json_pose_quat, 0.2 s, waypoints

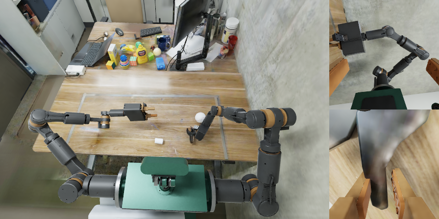R 346 -207 42, -10 12 -99, 86 -49 -14, 16. L 382 78 270, 0 -100 9, -5 9 99, 72. Camera -95 -14 1099, 51 3 -86, 4 -100 -2
{"right": {"position": [0.346, -0.207, 0.042], "rotation": [0.075, -0.862, -0.502, 0.013], "gripper": 0.016}, "left": {"position": [0.382, 0.078, 0.270], "rotation": [0.737, 0.675, -0.018, 0.020], "gripper": 0.072}}

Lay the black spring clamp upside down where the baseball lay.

{"right": {"position": [0.330, -0.173, 0.046], "rotation": [0.151, -0.850, -0.505, 0.015], "gripper": 0.001}}
